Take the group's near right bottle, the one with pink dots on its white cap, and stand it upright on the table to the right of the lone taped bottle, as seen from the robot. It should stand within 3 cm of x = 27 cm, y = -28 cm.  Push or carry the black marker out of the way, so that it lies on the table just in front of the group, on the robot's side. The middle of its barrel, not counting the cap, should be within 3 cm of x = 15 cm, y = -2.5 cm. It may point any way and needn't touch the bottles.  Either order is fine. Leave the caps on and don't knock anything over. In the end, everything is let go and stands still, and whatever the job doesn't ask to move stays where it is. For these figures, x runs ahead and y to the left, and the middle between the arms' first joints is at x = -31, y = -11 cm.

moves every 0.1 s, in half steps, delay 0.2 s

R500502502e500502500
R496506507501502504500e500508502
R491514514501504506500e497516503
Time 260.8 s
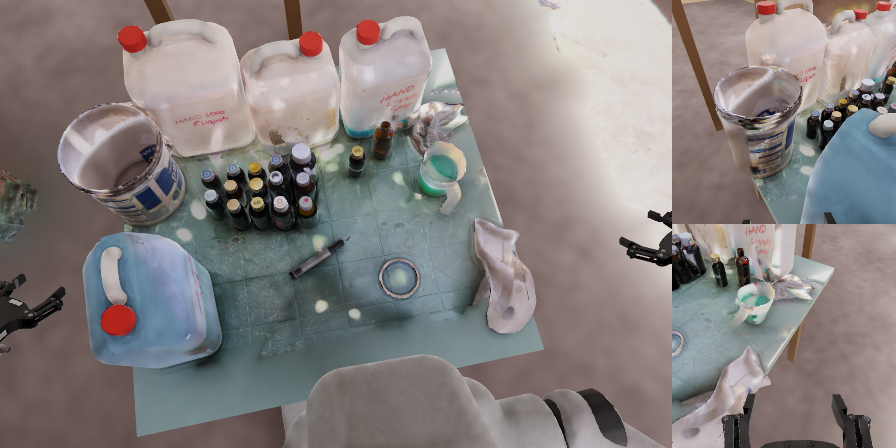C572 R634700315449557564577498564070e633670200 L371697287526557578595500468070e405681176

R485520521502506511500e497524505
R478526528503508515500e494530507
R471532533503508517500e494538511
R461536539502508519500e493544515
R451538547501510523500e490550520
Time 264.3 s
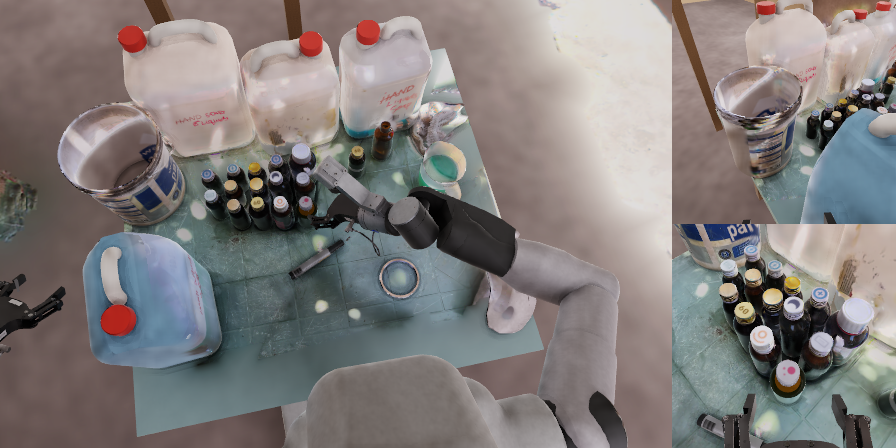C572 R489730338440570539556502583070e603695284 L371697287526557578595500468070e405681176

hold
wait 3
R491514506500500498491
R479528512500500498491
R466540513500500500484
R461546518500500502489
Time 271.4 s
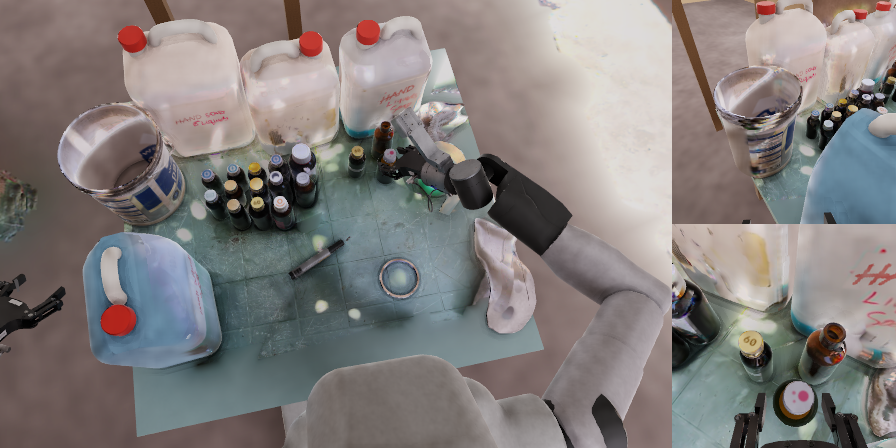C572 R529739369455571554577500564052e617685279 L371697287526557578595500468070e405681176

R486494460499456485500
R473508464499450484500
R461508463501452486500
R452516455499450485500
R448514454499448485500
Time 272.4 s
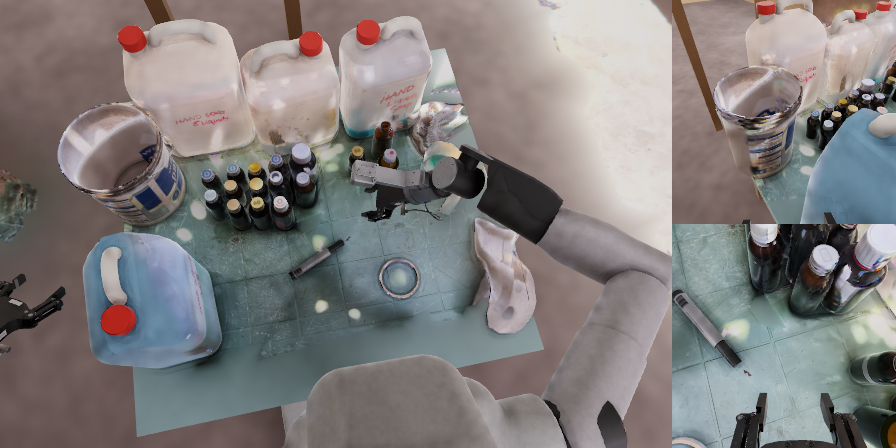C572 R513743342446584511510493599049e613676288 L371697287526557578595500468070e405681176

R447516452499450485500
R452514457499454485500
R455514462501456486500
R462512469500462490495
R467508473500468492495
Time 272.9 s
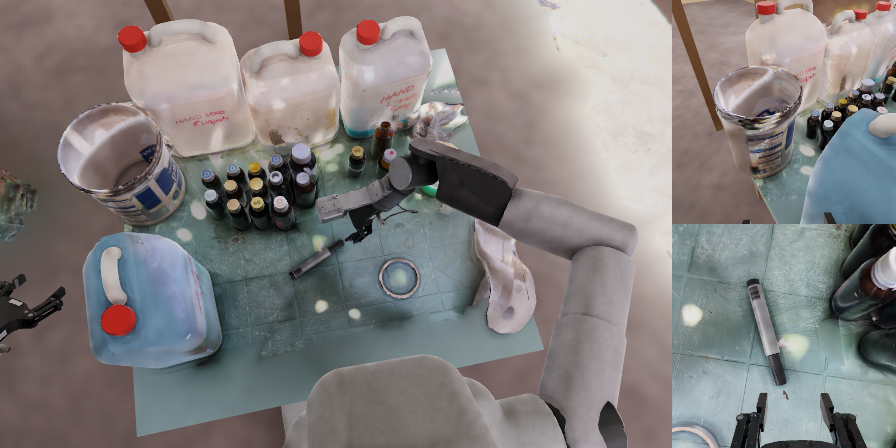C572 R501748329458590488466496594049e598672298 L371697287526557578595500468070e405681176

R477506481502476492500
R481504484501482494500
R488502491501488496500
R492500498500494498500e484482507
R496500501e491480506
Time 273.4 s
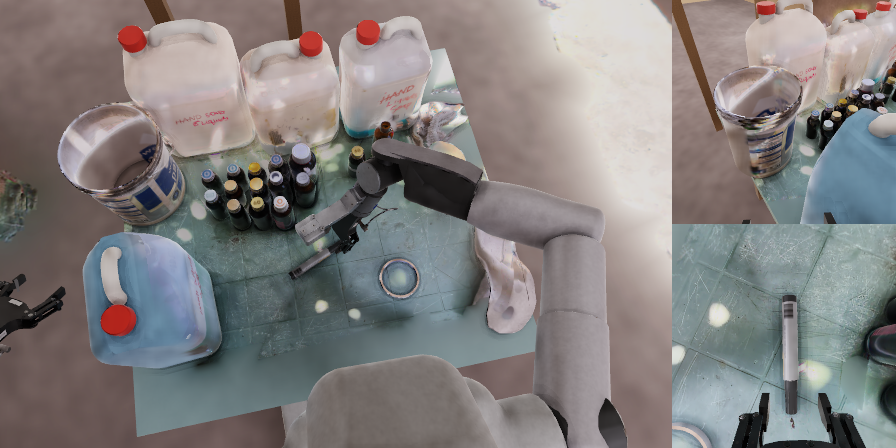C572 R495750322468592479445500583045e587670302 L371697287526557578595500468070e405681176

R499498504502496498500
hold
hold
hold
hold
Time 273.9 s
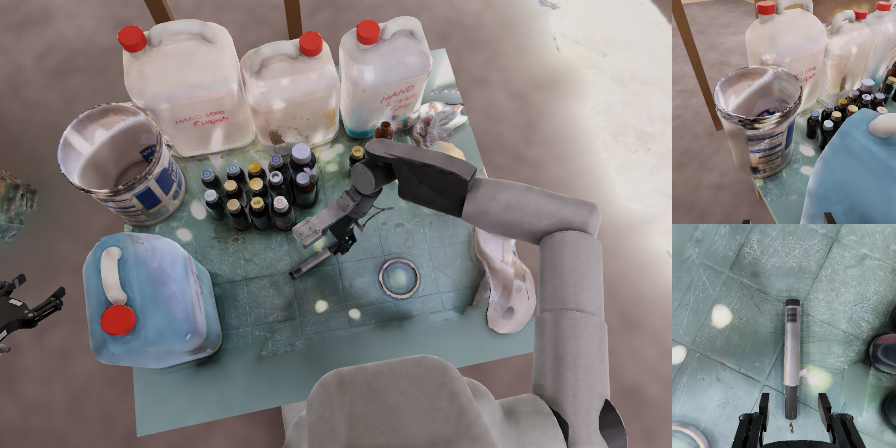C572 R494751322469593478443500582045e584668303 L371697287526557578595500468070e405681176

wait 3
R495518497
R488536491
R483558482498502500495
R480566479498502500495
R483558482
R487544485
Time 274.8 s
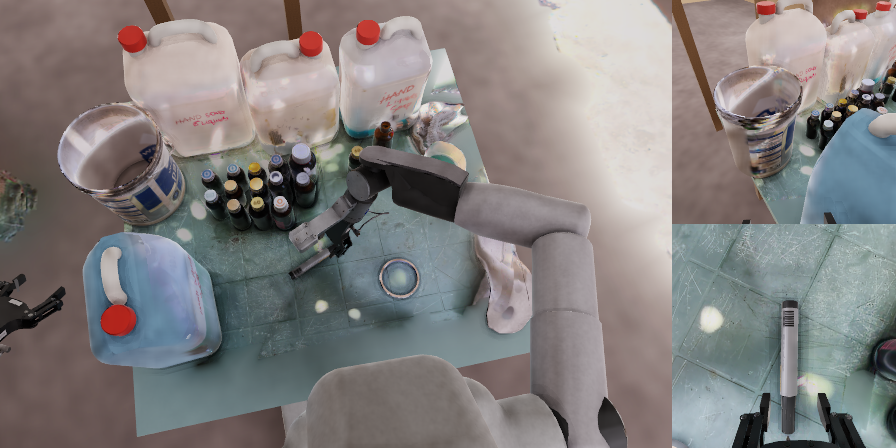C572 R491758321469593479443499582042e582671303 L371697287526557578595500468070e405681176

R492532490
R494524491
R495514493500500500460
R497506495500500500460
R498504498500500500472
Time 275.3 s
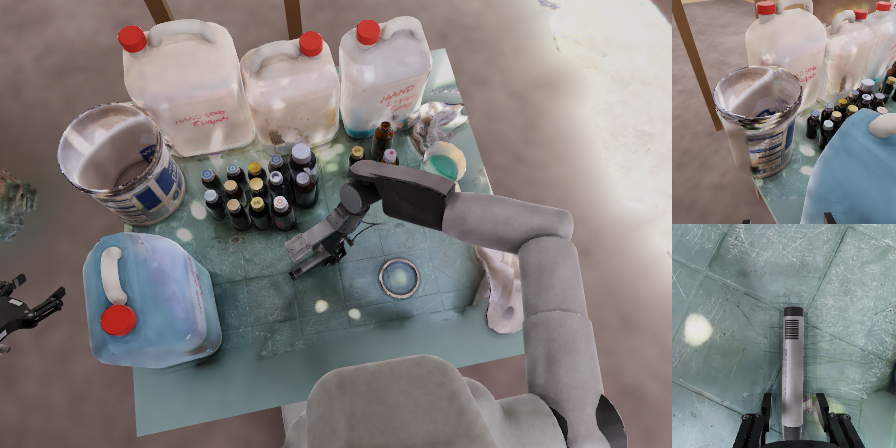C572 R489766319469593479443500582034e578676302 L371697287526557578595500468070e405681176

R500504498500500500482
R500502498500500500482
R500502498500500500482
R500492498
R500480498
R500470500
R497464503
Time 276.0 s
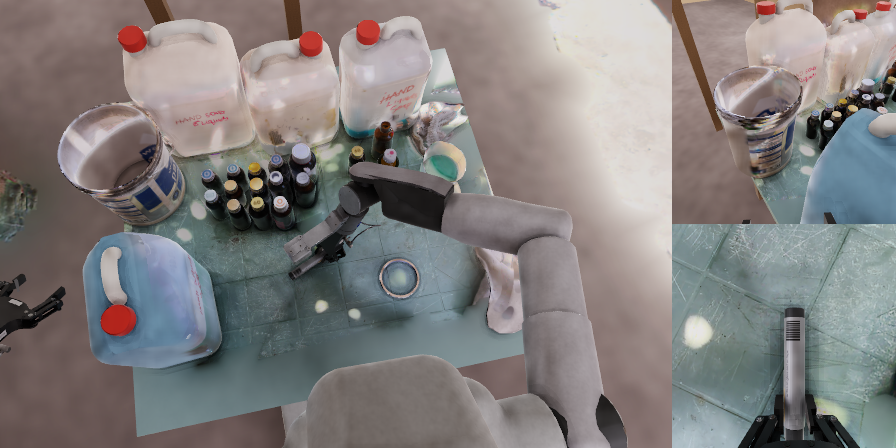C572 R489765318470593479443500582019e578676302 L371697287526557578595500468070e405681176

R499470504
R499478504
R499486504
R498492502
R498494502
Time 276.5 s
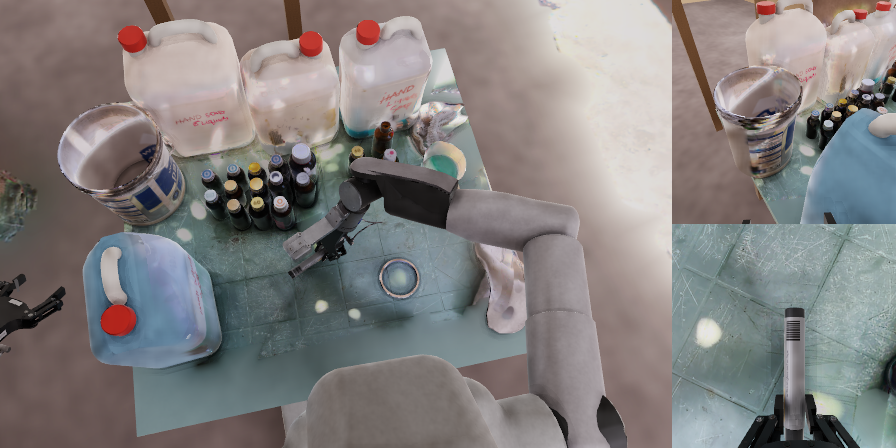C572 R489761318469593479443500582019e579673303 L371697287526557578595500468070e405681176

R498494502
R498494502
R498494502
R500496502
hold
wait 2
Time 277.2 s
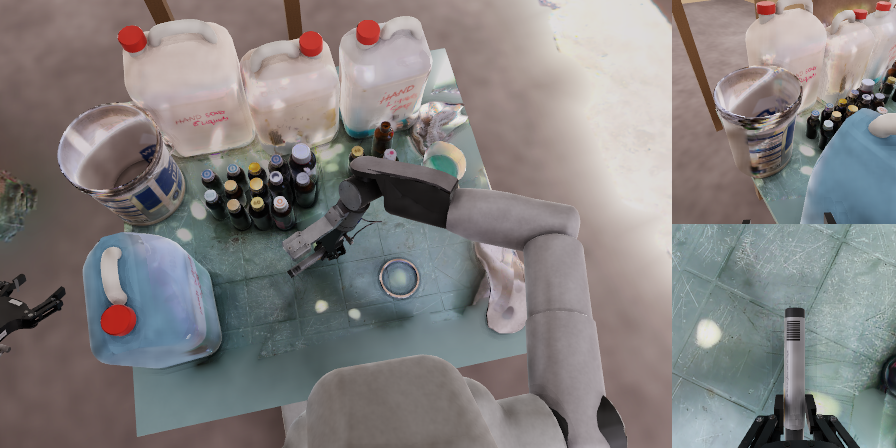C572 R488760318469593479443500582019e579673303 L371697287526557578595500468070e405681176

hold
R495500503500508500490
R491500504500514500490
R484502507500526502490
R479506510498534502490
R477506511498542500490
R473506513500546500490
R472506504498542502490
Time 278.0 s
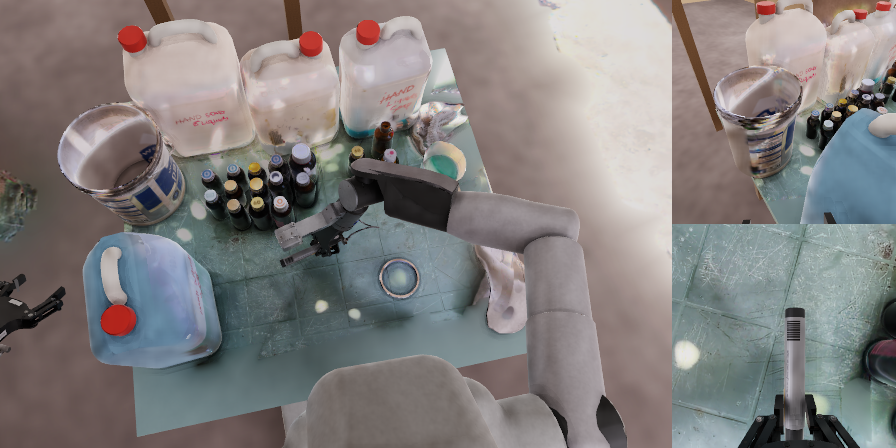C572 R485759322465593487463499593019e580676302 L371697287526557578595500468070e405681176

R477508501498538502490
R480516506498526500490
R480520508498516502490
R489526514500508500490
R498528512
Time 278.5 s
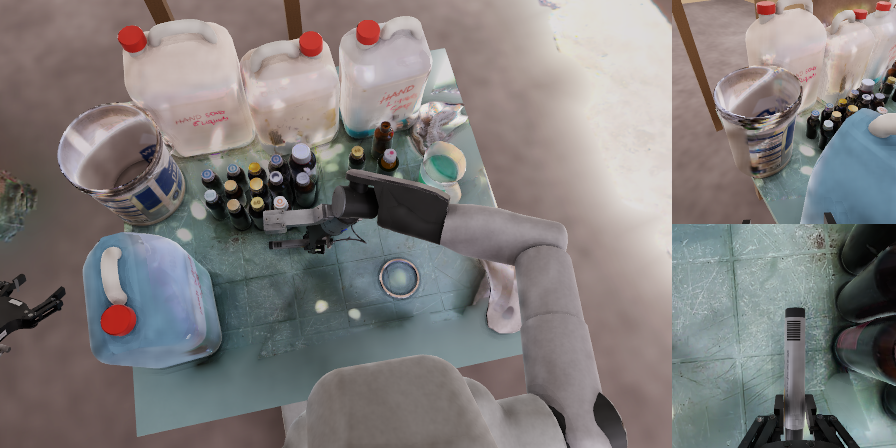C572 R480761325462593498494500600019e579683300 L371697287526557578595500468070e405681176

R501526506
R500524500
R500516498498500500516
R501510496498500500516
R500506498500500500513
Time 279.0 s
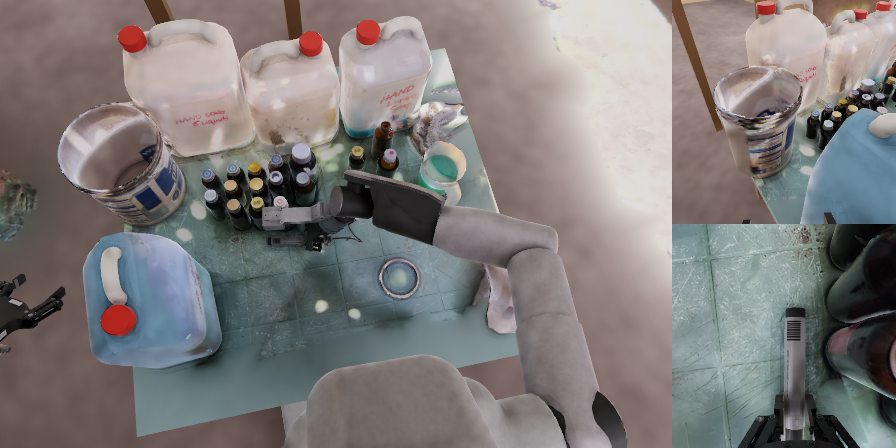C572 R479766328462593499497500600019e576685299 L371697287526557578595500468070e405681176

R501504496
R501504496e499494504
R500504498e499492504
hold
hold
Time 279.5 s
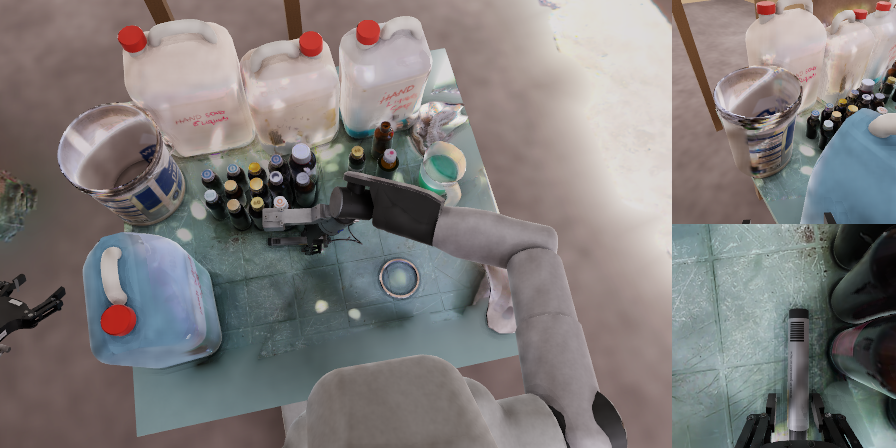C572 R479766327462592498497500600032e576685299 L371697287526557578595500468070e405681176

hold
hold
hold
hold
R506484499
R512468501
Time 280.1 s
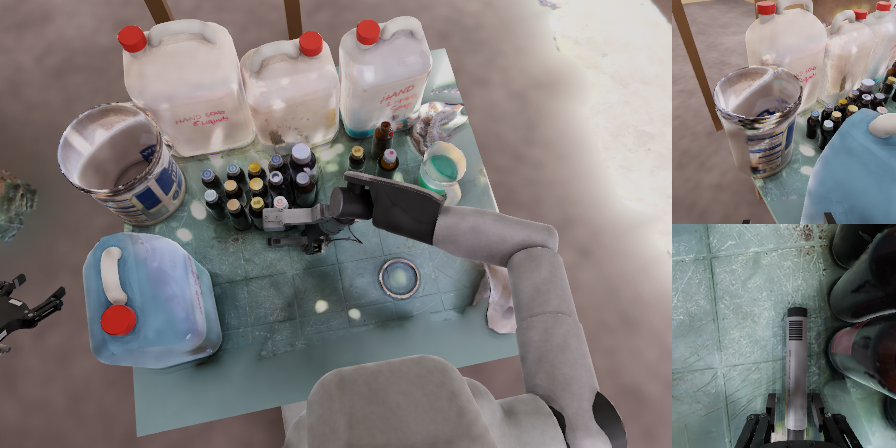C572 R479767328462592499497500600032e577685299 L371697287526557578595500468070e405681176

R527446489501506504515
R538432477500512508515
R549438451501522515533
R555448432500530520525
R554464419498528520516e605546428
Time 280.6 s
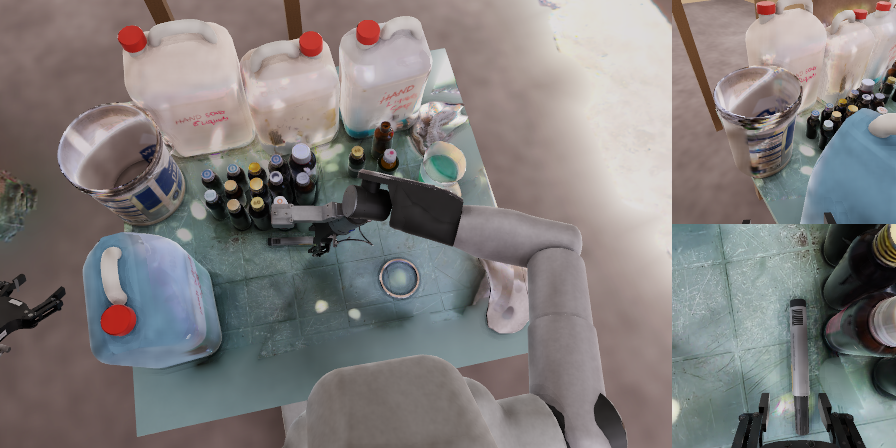C572 R485755325459591503504498600050e587684297 L371697287526557578595500468070e405681176

R548470428500526518500e588532431
R539476443501520515500
R533482452500516510500
R524488466500512508500
R516492475499508506500e529484488
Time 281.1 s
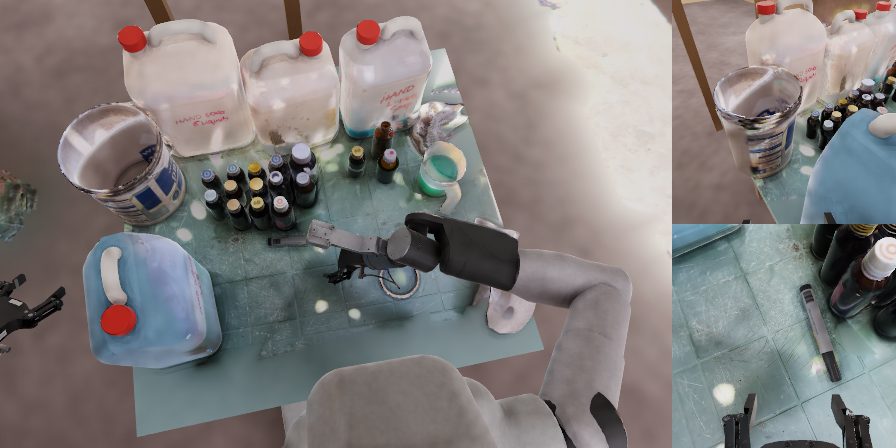C572 R495745311447583516527499596069e608692283 L371697287526557578595500468070e405681176

R509498488e516478503
R506498499
hold
hold
hold
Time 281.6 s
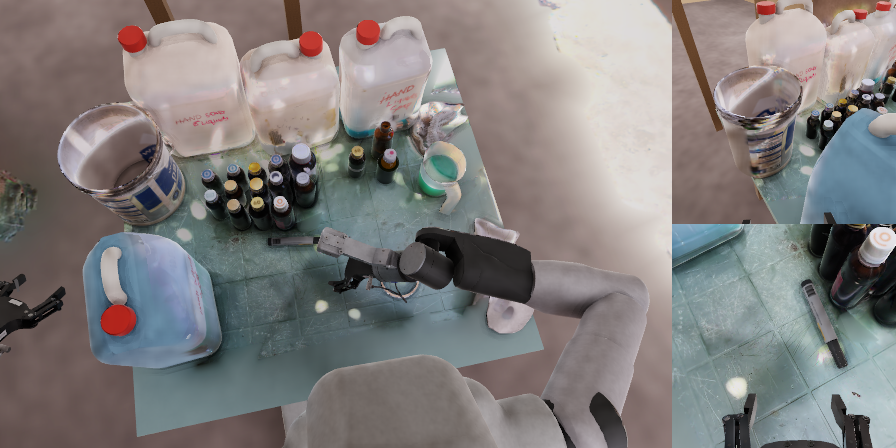C572 R498744307445582518532500595069e613692279 L371697287526557578595500468070e405681176

hold
hold
hold
hold
hold
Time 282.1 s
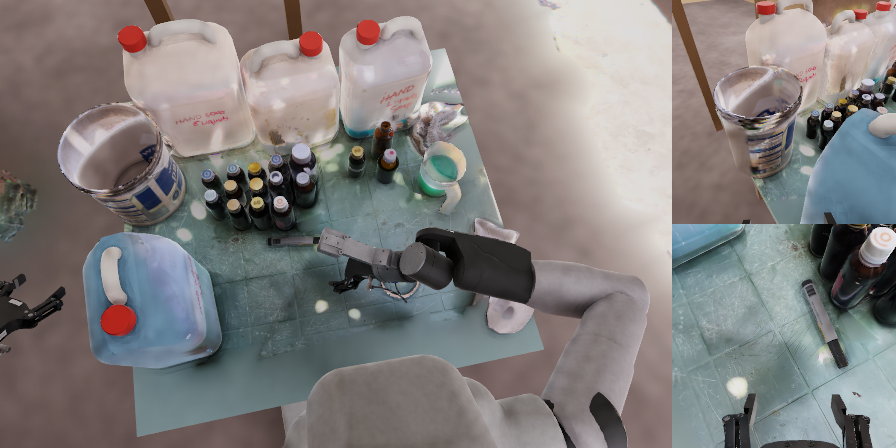C572 R498744307445582518532500595069e613692279 L371697287526557578595500468070e405681176

hold
hold
hold
hold
hold
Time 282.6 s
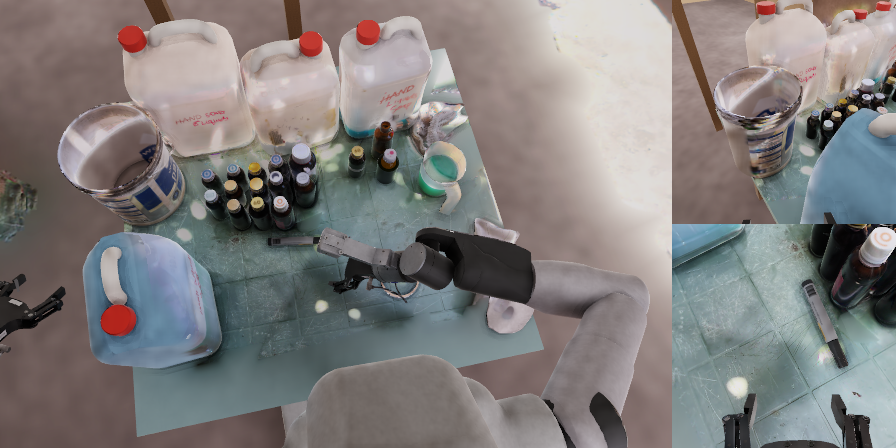C572 R498744306445582518532500595069e613692279 L371697287526557578595500468070e405681176

hold
hold
hold
hold
hold
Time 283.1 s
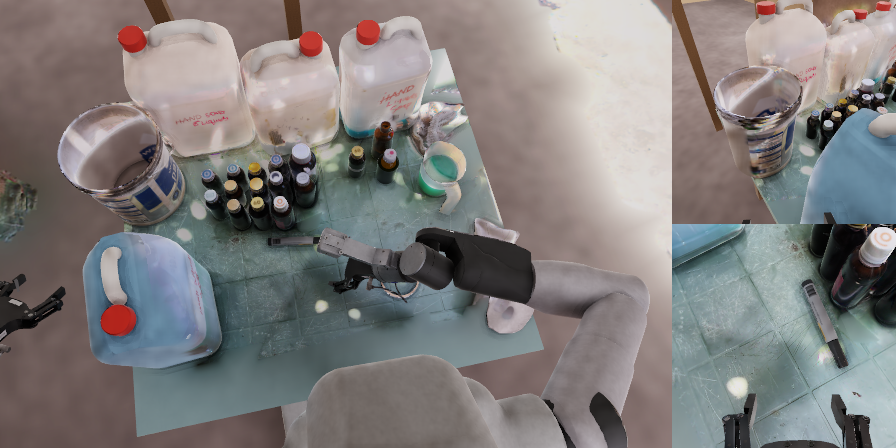C572 R498744306445582518532500595069e613692279 L371697287526557578595500468070e405681176

done
